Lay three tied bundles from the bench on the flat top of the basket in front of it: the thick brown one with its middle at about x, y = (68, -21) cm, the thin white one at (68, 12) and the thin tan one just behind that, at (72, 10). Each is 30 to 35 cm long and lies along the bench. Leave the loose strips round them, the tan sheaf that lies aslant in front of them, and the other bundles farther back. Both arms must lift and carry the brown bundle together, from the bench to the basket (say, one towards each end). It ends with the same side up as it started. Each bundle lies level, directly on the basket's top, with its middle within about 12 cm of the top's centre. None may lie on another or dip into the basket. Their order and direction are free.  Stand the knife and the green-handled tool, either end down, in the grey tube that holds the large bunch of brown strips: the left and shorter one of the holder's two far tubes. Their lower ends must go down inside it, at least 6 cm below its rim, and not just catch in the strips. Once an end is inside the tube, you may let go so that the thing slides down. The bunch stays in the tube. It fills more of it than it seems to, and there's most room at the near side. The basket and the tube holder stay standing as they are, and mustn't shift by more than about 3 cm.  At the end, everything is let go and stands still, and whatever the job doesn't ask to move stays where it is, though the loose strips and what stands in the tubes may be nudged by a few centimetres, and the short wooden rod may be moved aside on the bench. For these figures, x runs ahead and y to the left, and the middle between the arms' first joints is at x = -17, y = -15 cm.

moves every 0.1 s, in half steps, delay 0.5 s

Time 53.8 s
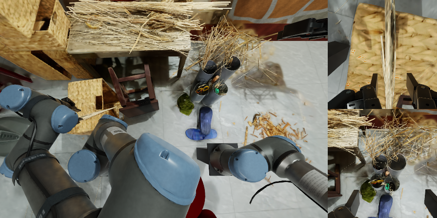C576 R596584323497586551600502502088 L398674282499600503466497594041

L469456540
L459446554500504500500
L451436568502506501500
L444432585502508501500
L442428606500506500500
L440430626500506500500
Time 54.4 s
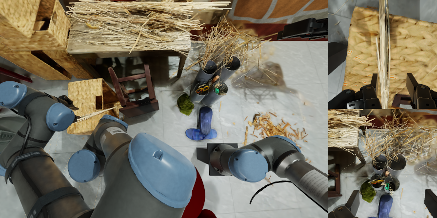C576 R596584323497586551600502502088 L396670285499600503466497594041

L442434643500508500500
L447440661502510501500
L456450680500508500500
L469462696502508501500
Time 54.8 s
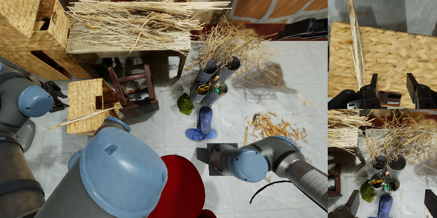C576 R596584323497586551600502502088 L386658299498600504470496595041

L485478708500508500500
L503492716502510501500
L524508721500510500500
L546524722503510500500
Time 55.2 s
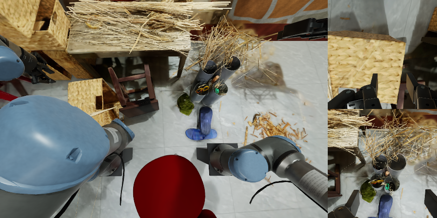C576 R596584323497586551600502502088 L376646326498600504475495597041

L567538717501510498500
L585552708501510498500
L605562695500510500500
L618572679500508500500
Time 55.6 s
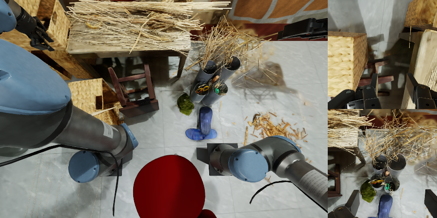C576 R596584323497586551600502502088 L373642365498600505480494598041

L627576659500508500500
L631582640501508498500
L632582618503508500500
L629580599501506498500
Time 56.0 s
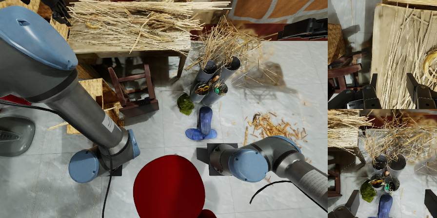C576 R596584323497586551600502502088 L386649404499600506487493599041

L618572579500504500500
L605564560500504500500
L586554544
L565542529500504500500
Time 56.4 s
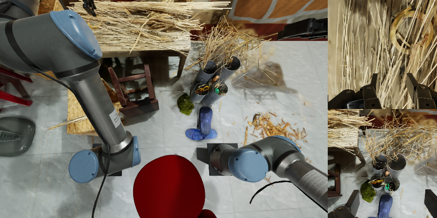C576 R596584323497586551600502502088 L409663433499600507492493599041

L539526518
L517512507
L506504502
hold
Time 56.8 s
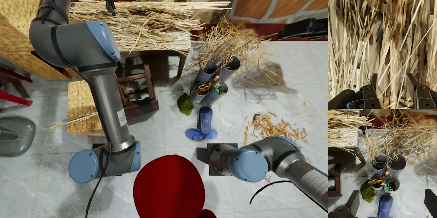C576 R596584323497586551600502502088 L430675448499600508495492600041

hold
hold
L502514501
L500522503
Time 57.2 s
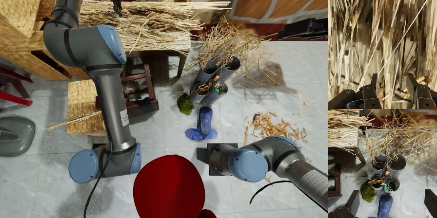C576 R596584323497586551600502502088 L436679451499600508496492600041

L500528503
L500524503
L499522502
L500520500
L500518500
L500518500
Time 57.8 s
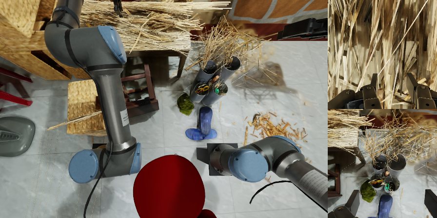C576 R596584323497586551600502502088 L436681451499600508496492600041

L500516503
L500514500
L500512500
L500510500
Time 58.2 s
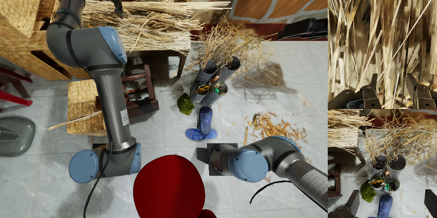C576 R596584323497586551600502502088 L436685451499600508496492600041

L500506503
L500510500
L500510500
L500508500
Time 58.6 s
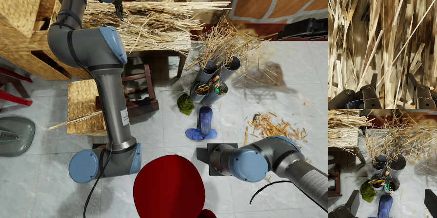C576 R596584323497586551600502502088 L436688451499600508496492600041

L500506500
L500508500
L500508500
L500508500
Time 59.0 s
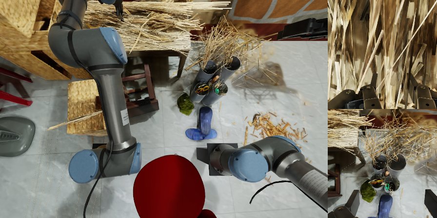C576 R596584323497586551600502502088 L436689451499600508496492600041

L502506501
L500508500
L500508500
L500508500
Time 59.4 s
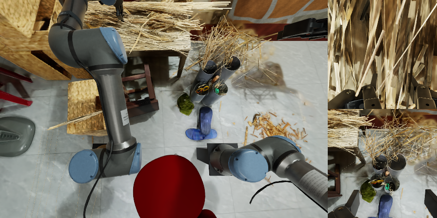C576 R596584323497586551600502502088 L436690451499600508496492600041

L500508500
L500508500
L500506500
hold
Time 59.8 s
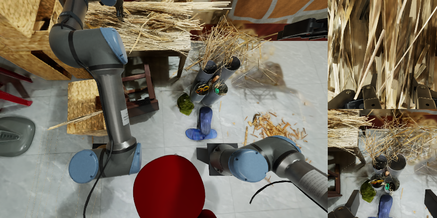C576 R596584323497586551600502502088 L437691451499600508496492600041

hold
hold
hold
L500502500500500500460
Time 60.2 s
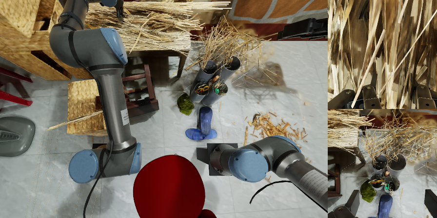C576 R596584323497586551600502502088 L437692451499600508496492600041

L500502500500500500460
L500500500500500500460
L500500500500500500475
L501498498500500500490
L500496500500500500491
L500484500500500500491
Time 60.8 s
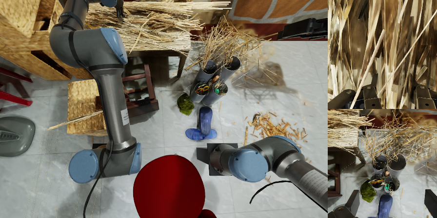C576 R596584323497586551600502502088 L436692452499600508496492600033

L500472497500500500491
L500460500
L499456502
L499460502
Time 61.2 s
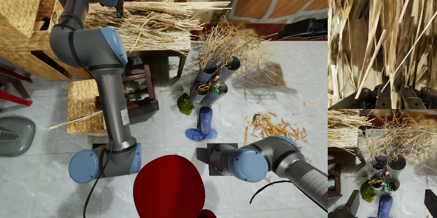C576 R596584323497586551600502502088 L436692451499600508496492600010

L500458500
L499458502
L499460502
L499472502
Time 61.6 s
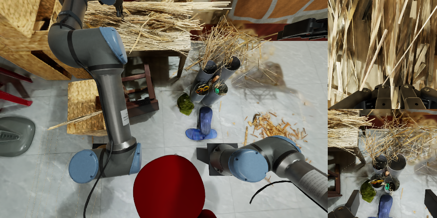C576 R596584323497586551600502502088 L437689451499600508496492600010

L499484502
L499490502
L499492502
L499492502
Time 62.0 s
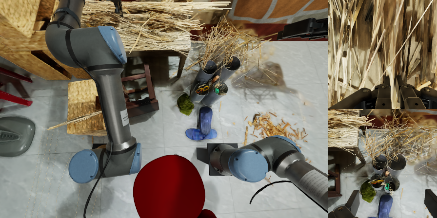C576 R596584323497586551600502502088 L437683451499600508496492600010

L499492502
L499494502
L499496502
hold
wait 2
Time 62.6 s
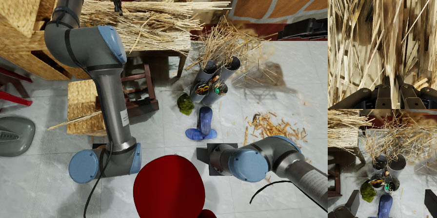C576 R596584323497586551600502502088 L437681451499600508496492600010

hold
L497496498
L486488488
L473478473500498500491
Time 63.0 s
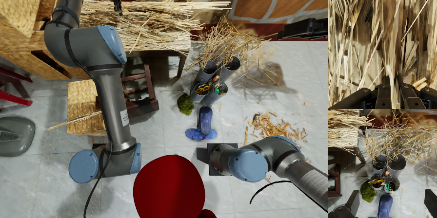C576 R596584323497586551600502502088 L436680451499600508496492600010

L460466457500496500491
L448458441500494500491
L440452425500494500491
L437450409500492500491
L438450394500492500491
L441452379500492500491
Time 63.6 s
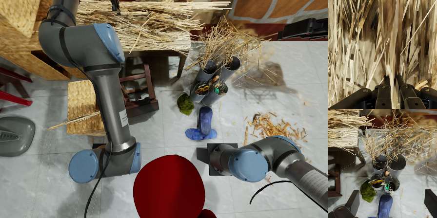C576 R596584323497586551600502502088 L433677448499600508496492600010

L445458370501492498491
L453464363501492498491
L461474362500492500491
L470482363500494500491
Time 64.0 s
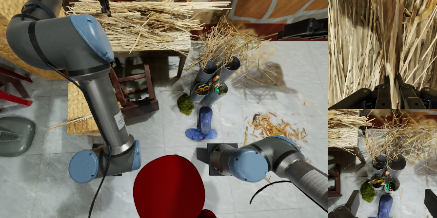C576 R596584323497586551600502502088 L422668433499600508491492599010

L477488371500494500491
L486494382500494500491
L492498404
L496502426500496500491
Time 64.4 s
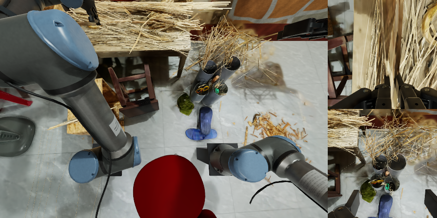C576 R596584323497586551600502502088 L411660406499600508486492599010

L498504454
L499504480
L501502496
hold
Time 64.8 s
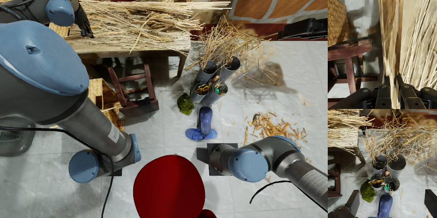C576 R596584323497586551600502502088 L408658386498600508482492598010

hold
hold
L494502488
L471502455500498500491
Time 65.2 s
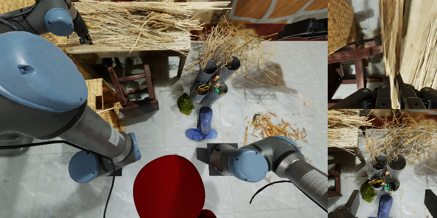C576 R596584323497586551600502502088 L408659378498600508481492598010

L443506408500494500491
L424510362500492500491
L422518327500490500491
L432528302500490500491
L451540289500490500491
L475552291500490500491
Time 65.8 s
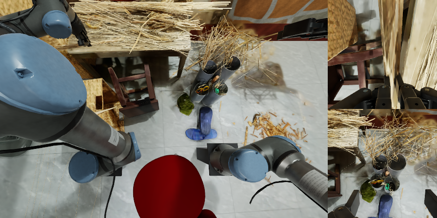C576 R596584323497586551600502502088 L405659373498600508480492598010

L500562304500490500491
L518566329500490500491
L528564360500492500491
L527552399500494500491
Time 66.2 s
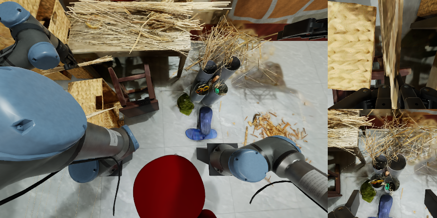C576 R596584323497586551600502502088 L391663341498600508474492596010

L520534441
L510516475
L503506495
hold
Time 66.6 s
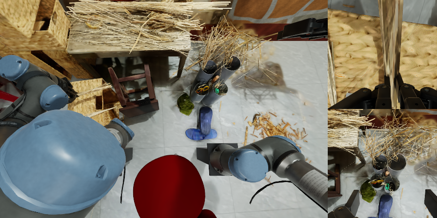C576 R596584323497586551600502502088 L391674306497600508468492594010

hold
hold
hold
L501506498
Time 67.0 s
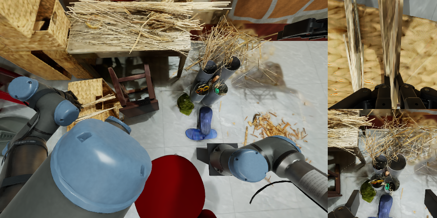C576 R596584323497586551600502502088 L395679295497600508466492594010

L501508498
L501512498
L500510500
L500510500
L500508500
L501508498
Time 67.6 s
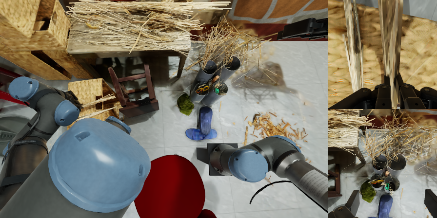C576 R596584323497586551600502502088 L395680295497600508466492594010

L501508498
L500506500
L500506500
L500506500
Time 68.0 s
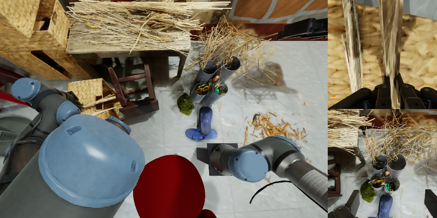C576 R596584323497586551600502502088 L395682295497600508466492594010

L501506498
L501506498
L500506500
L500508500
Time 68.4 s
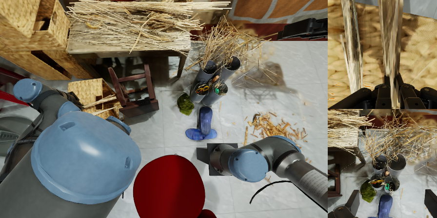C576 R596584323497586551600502502088 L395683295497600508466492594010

L500508500
L501506498
L500504500
hold
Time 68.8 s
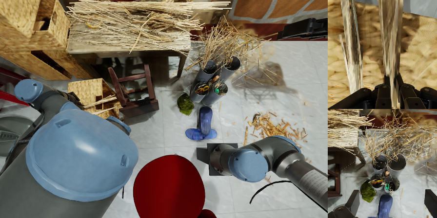C576 R596584323497586551600502502088 L395684295497600508466492594010

hold
hold
hold
L501500498500498500527
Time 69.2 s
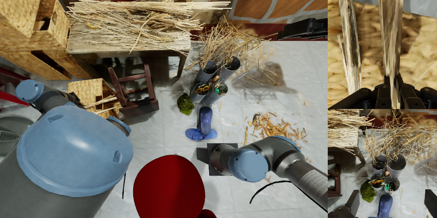C576 R596584323497586551600502502088 L395685295497600508466492594010

L501500498500498500527
L501500498500498500527
L500500500500500500516
L500488500
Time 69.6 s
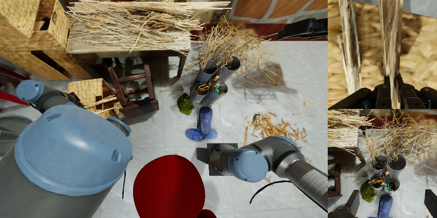C576 R596584323497586551600502502088 L394685295497600508466492594010

L500476500
L499466502
L499466502
L499466502
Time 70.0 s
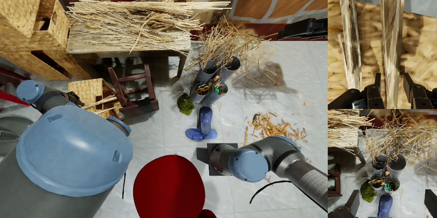C576 R596584323497586551600502502088 L395685295497600508466492594035

L497466500
L497466500
L497468500
L499480502
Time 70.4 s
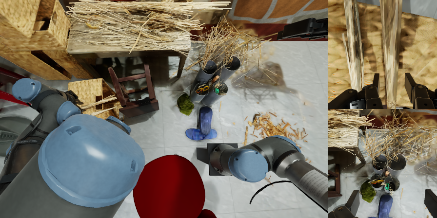C576 R596584323497586551600502502088 L395681295497600507466492594037

L499490502
hold
hold
hold
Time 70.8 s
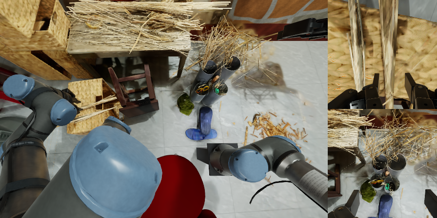C576 R596584323497586551600502502088 L395675295497600507466492594037

hold
R498506506
R493524524
R485550548497500498500
R477582570493500495500
R471610585492500494500
R467638592492502494500
R468660590490502493500
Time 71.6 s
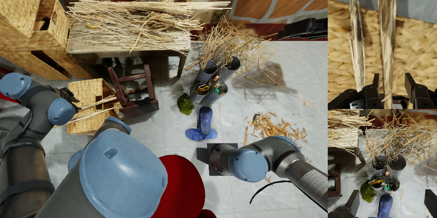C576 R596585324497586551600502502088 L395673295497600508466492594037

R469682581491500491500
R474702567490500490500
R479712547490500490500
R487716525488502489500
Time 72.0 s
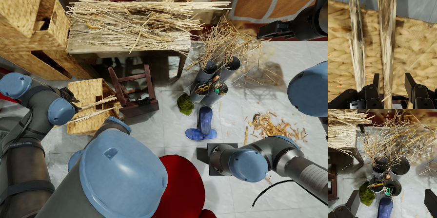C576 R592601337500588548600499502088 L395673295497600508466492594037

R496712502490500490500
R505702479490500490500
R513686460490500490500
R520668448490500490500
